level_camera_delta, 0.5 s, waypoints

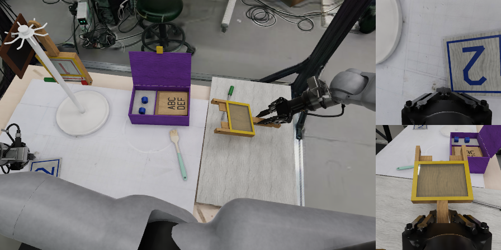R 249 776 428, -76 65 -3, -5 0 100, 22. L -568 862 318, -7 95 30, 2 30 -95, 0. Camera 872, 0 88 47, 100 0 0

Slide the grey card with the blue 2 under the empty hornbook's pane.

R500500500500500500478 L507503466500501499500
